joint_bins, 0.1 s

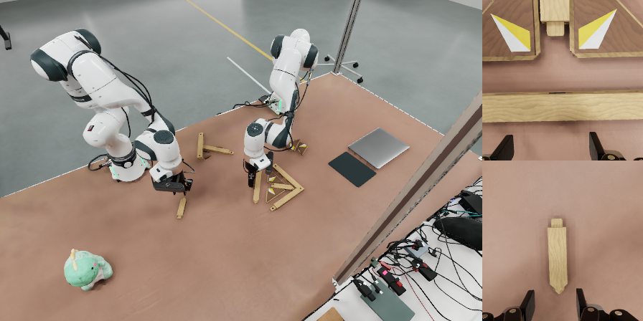R joints 48 -12 -25 -163 -11 152 69, 323 -373 101, 0 0 -100, -60 -80 0, 45. L joints -44 42 -13 -97 13 137 -113, 394 -20 28, 0 0 -100, 77 -64 0, 75. Camera 1061 -512 1104, -56 36 -75, 53 85 1

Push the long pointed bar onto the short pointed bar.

128 128 128 128 128 128 128 128 128 129 128 128 128 129 128 216
